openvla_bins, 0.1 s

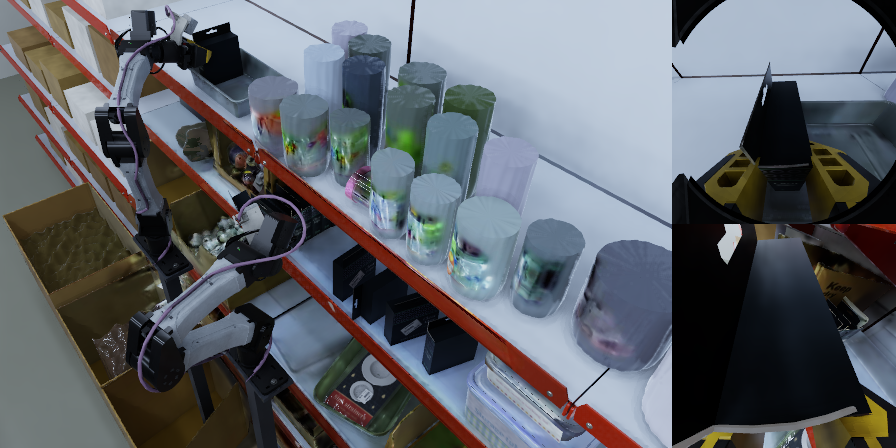R -173 32 1355, -19 -26 95, 89 -45 5, 30. L -364 -476 1584, 75 -20 64, 63 51 -59, 31. Camera 1118, 0 -75 -67

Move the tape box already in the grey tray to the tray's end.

128 126 127 131 126 124 0 128 128 128 128 128 128 148
